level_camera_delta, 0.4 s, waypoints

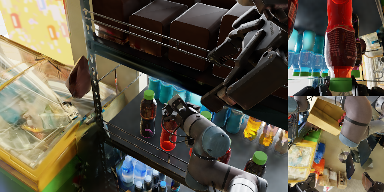R 82 226 304, -57 80 18, -26 4 -97, 88. L 101 716 822, -32 32 89, -94 -2 -33, 41. Camera 965, 0 63 77, 100 0 0

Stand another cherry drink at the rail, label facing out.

R500500500500500500500 L488509483500471500487
